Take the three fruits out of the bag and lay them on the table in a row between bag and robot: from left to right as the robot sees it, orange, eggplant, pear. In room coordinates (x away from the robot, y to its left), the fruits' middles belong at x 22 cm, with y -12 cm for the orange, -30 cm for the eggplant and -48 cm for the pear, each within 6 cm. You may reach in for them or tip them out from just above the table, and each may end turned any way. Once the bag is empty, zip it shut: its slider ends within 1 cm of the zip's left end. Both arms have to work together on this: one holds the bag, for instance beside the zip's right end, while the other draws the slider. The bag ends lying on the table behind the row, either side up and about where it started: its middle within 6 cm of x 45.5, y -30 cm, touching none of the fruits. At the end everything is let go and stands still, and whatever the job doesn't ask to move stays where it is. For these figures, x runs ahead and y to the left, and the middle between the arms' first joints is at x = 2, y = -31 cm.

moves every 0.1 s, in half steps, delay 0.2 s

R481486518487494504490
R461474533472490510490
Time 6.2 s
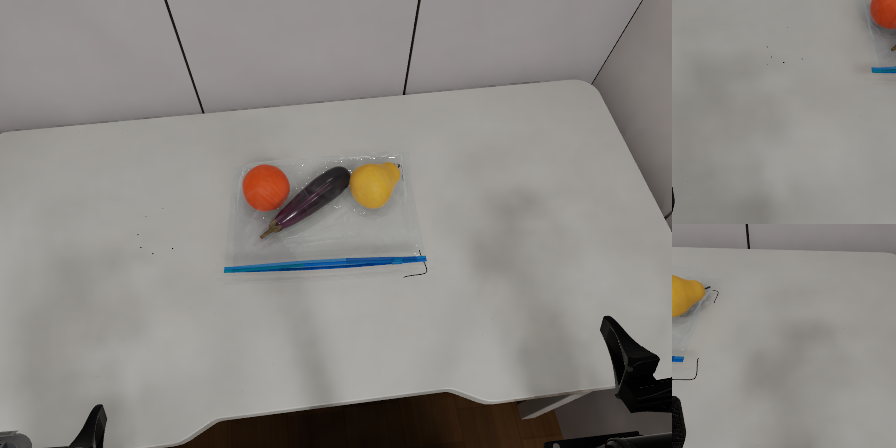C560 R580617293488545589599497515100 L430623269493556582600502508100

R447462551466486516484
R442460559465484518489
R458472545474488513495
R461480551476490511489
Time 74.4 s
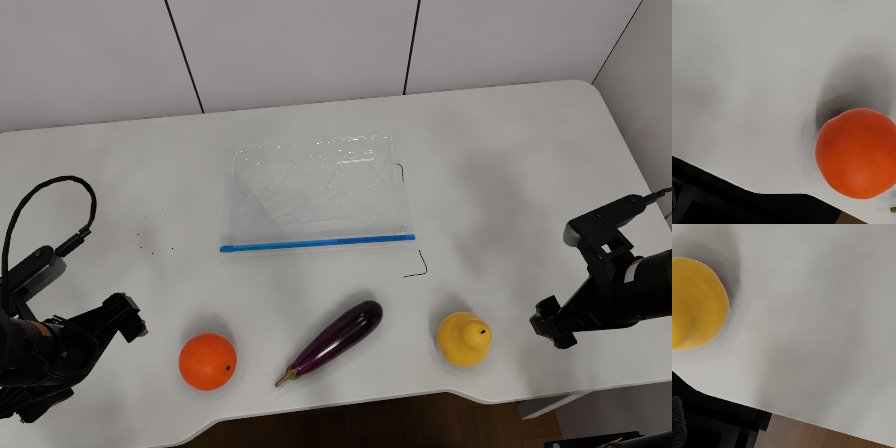C560 R572645305491597521591500542099 L431645289504597523575482564099

hold
hold
hold
hold
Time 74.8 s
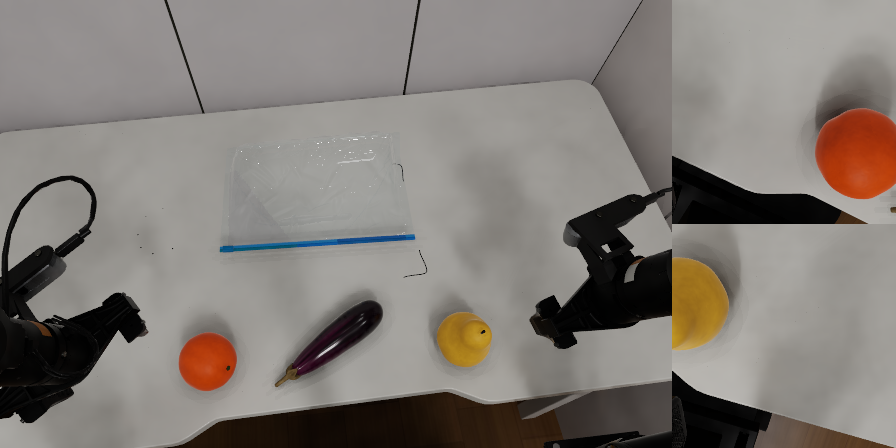C560 R572645305491597521591500542099 L431645289504597523575482564099

done
